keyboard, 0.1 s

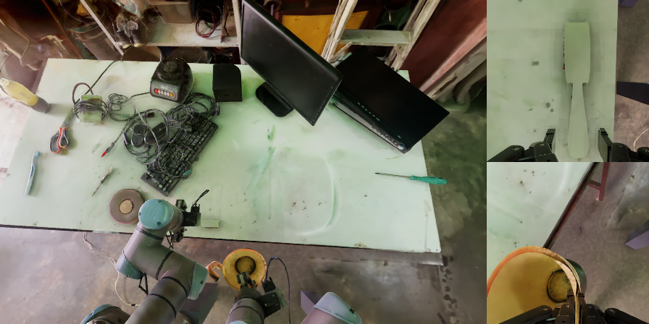R -1 791 -125, 7 98 19, 41 14 -90, 5. L -251 915 66, -4 100 0, -5 0 -100, 50. Camera 948, -3 95 31, 100 3 0

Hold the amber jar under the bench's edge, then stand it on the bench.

R> r6 x5
